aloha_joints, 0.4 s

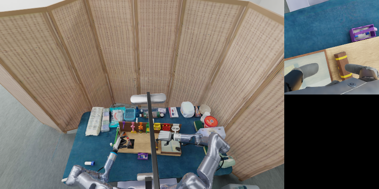R joints 54 -63 7 -80 -133 48 32, 362 -135 156, -30 20 -93, 34 93 9, 48, tips -14 93 126, -23 137 135, -28 81 85, -45 82 78, -63 85 73. L joints -28 -90 -5 -91 76 74 -39, 388 124 184, 17 -98 6, 98 17 5, 12, tips -6 95 113, 14 113 144, 16 84 79, 34 90 74, 51 88 66. Camera -105 22 1252, 69 -2 -73, -5 -100 -2
[-0.492, -1.568, -0.086, -1.590, 1.319, 1.287, -0.673, 0.12, -0.006, 0.095, 0.113, 0.014, 0.113, 0.144, 0.016, 0.084, 0.079, 0.034, 0.090, 0.074, 0.051, 0.088, 0.066, 0.935, -1.102, 0.124, -1.401, -2.326, 0.831, 0.567, 0.46, -0.014, 0.093, 0.126, -0.023, 0.137, 0.135, -0.028, 0.081, 0.085, -0.045, 0.082, 0.078, -0.063, 0.085, 0.073]

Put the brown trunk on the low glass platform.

[-0.492, -1.568, -0.086, -1.590, 1.319, 1.287, -0.672, 0.00, -0.006, 0.095, 0.114, 0.014, 0.113, 0.143, 0.016, 0.084, 0.079, 0.034, 0.090, 0.074, 0.051, 0.088, 0.066, 1.160, -1.251, 0.038, -1.192, -2.425, 0.785, 0.683, 0.43, -0.014, 0.092, 0.127, -0.023, 0.138, 0.135, -0.028, 0.082, 0.085, -0.045, 0.082, 0.078, -0.063, 0.085, 0.073]
